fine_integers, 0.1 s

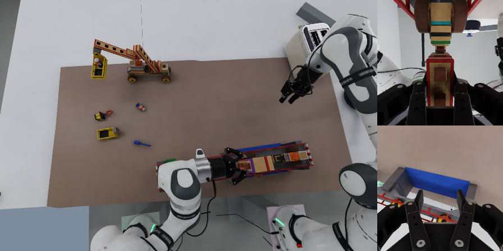R 589 -322 199, -50 30 -81, 2 -93 -36, 56. L 324 -101 260, 8 -98 -15, 100 8 -1, 32. Camera 324 140 934, 23 -2 -97, -5 -100 1
58861,-32172,19875,-26949,-1568,7162,5587,32445,-10065,25951,12504,13719,-10808,3210

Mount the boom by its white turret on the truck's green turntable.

58863,-32179,19874,-26952,-1572,7160,5638,32434,-9982,25661,12482,13668,-10820,4
